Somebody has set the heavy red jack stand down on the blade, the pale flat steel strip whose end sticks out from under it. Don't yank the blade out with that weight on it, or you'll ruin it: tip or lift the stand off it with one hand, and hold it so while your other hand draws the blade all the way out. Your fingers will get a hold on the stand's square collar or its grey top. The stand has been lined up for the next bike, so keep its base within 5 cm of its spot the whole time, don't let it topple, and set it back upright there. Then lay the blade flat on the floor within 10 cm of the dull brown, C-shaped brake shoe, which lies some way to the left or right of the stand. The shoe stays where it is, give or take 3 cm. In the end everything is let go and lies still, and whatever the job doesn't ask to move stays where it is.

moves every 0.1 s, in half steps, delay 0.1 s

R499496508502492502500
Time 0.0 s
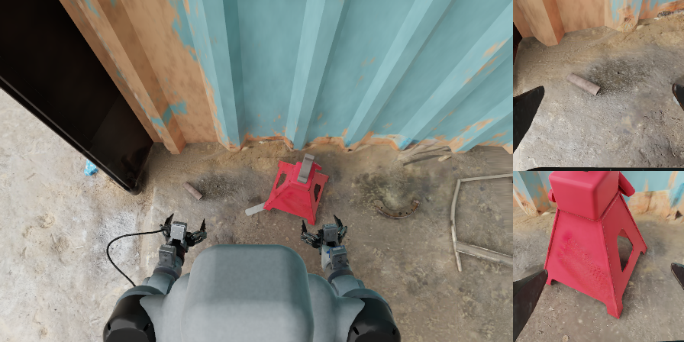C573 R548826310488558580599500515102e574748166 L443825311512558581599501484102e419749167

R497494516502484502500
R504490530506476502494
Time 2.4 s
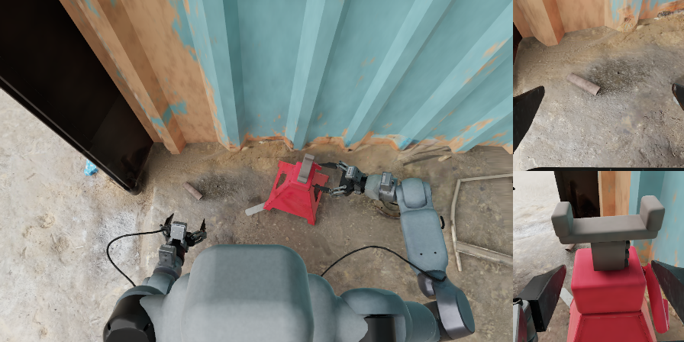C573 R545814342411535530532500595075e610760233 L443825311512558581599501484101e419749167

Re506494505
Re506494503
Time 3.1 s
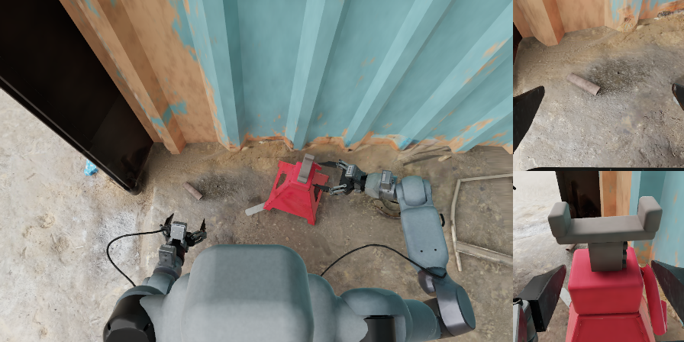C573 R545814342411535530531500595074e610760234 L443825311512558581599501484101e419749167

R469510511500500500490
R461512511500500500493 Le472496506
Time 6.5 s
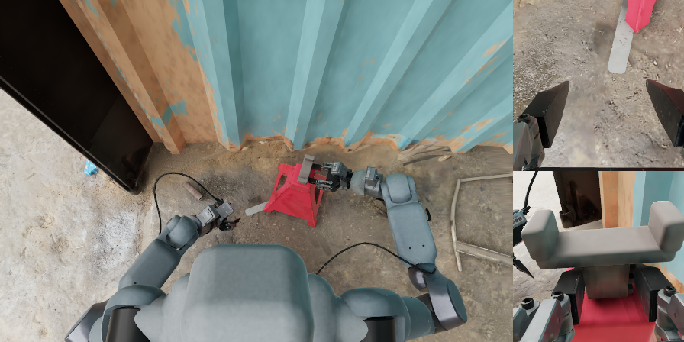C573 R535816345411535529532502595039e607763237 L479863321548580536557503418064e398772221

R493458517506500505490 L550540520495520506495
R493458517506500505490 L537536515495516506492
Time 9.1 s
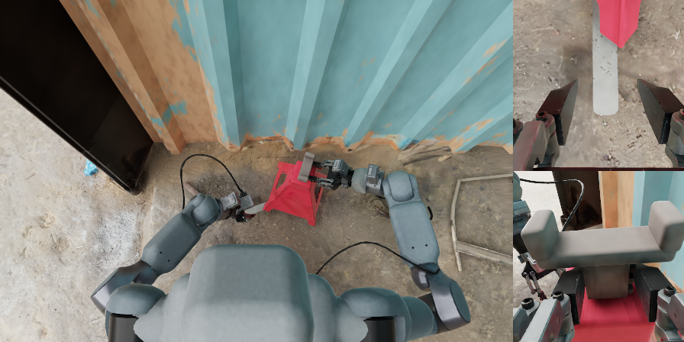C573 R535812345411534529532503595039e609761237 L494875326550585520537500407051e407778243

R493466517508500503490
R493466513508500505490
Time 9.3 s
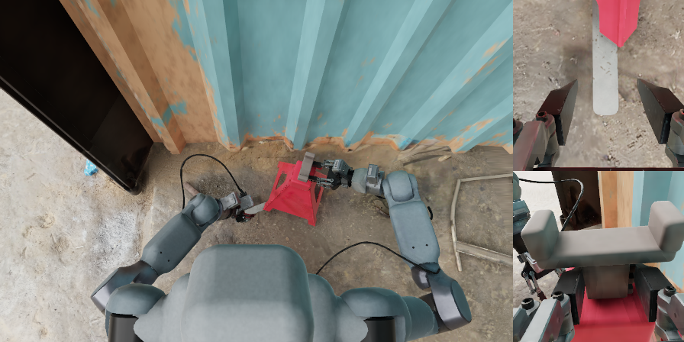C573 R535812346411535529532503595039e609761237 L494875326550585520537500407051e407778243

R491468513506500505490
R491468513506500505490
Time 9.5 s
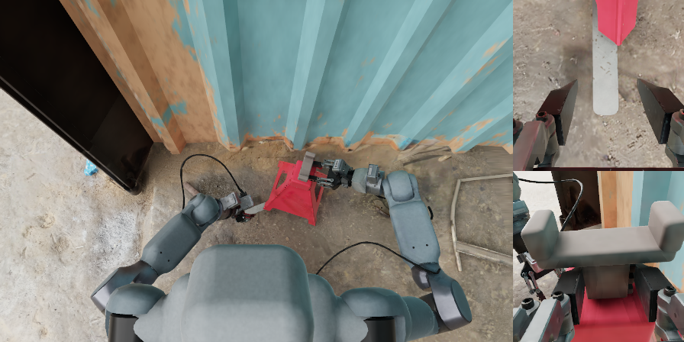C573 R535812346411535530532502595039e609761237 L494875326550585520537500407051e407778243

R491468513506500505490
R491468513506500505490
R491468513506500505490 L500506500
R491468513506500505490 L500512500
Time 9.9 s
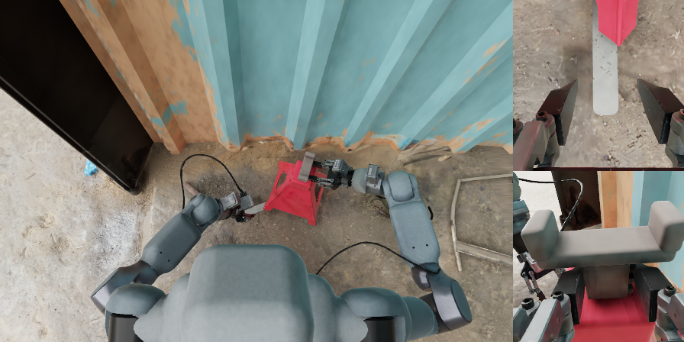C573 R535812346411535530532502595039e609761237 L494875326550585520537500407051e407778243

R491468513506500505490 L502510500
R491468513506500505490 L504510500
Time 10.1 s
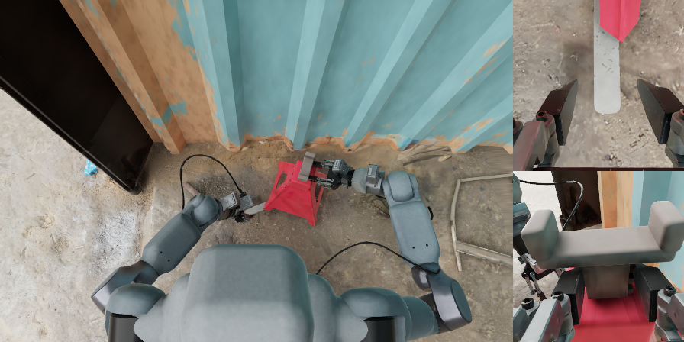C573 R535812346411535530532502595039e609761237 L493876326549585520537500407051e408778243

R491468513506500505490 L504512502
R491468513506500505490 L504512500
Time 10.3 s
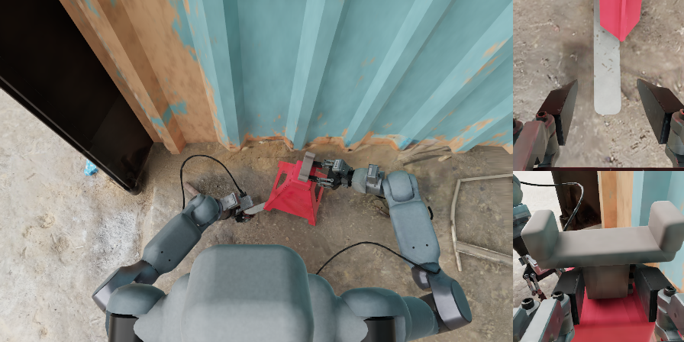C573 R535812346411535530532502595039e609761237 L493877326549585520537500407051e408778243

R491468513506500505490 L502512498
R491468513506500505490 L502512500
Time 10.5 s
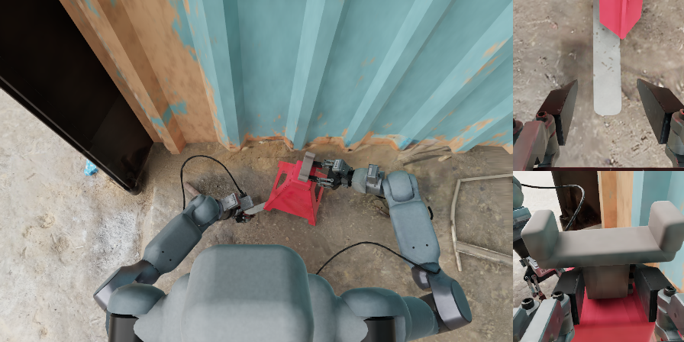C573 R535812346411535530532502595039e609761237 L493879326549585520537500407051e409778244

R491468513506500505490 L502510500
R491468513506500505490 L504510500
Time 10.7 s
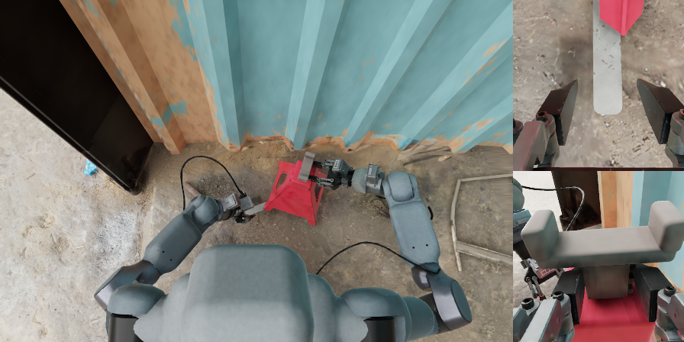C573 R535812346411535530532502595039e609761237 L493880326549585520537500407051e409778244

R491468513506500505490 L504512500
R491468513506500505490 L504510498
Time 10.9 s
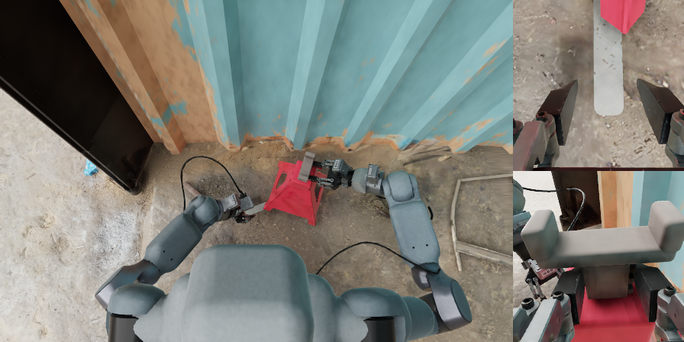C573 R535812346411535530532502595039e609761237 L493881326549585520537500407051e410779244

R491468513506500505490 L502508500
R491468513506500505490 L504506500
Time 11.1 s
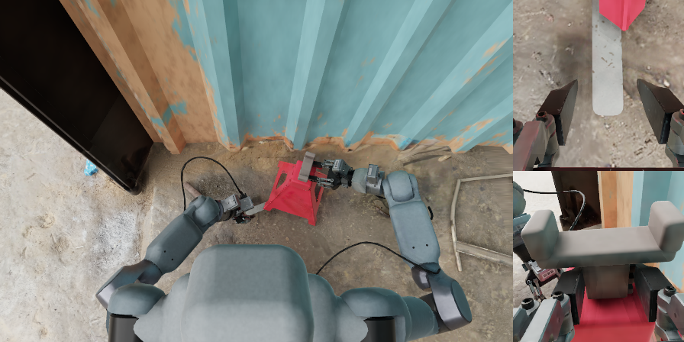C573 R535812346411535530532502595039e609761237 L493882326549585520537500407051e410779244

R491468513506500505490 L504506500
R491468513506500505490 L504506500
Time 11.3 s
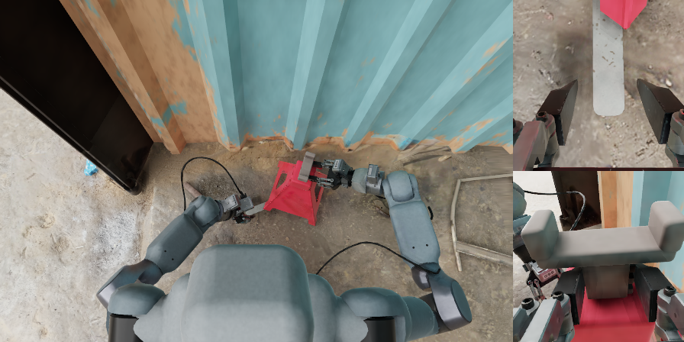C573 R535812346411535530532502595039e609761237 L493883326549585520537500407051e410779244

R491468513506500505490 L502508500
R491468513506500505490 L504508500
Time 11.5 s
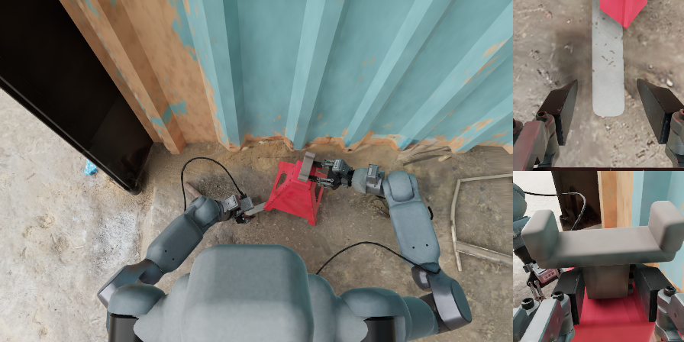C573 R535812346411535530532502595039e609761237 L494883327550585520537500407051e411779244

R491468513506500505490 L502510498
R491468513506500505490 L500500500500500500495
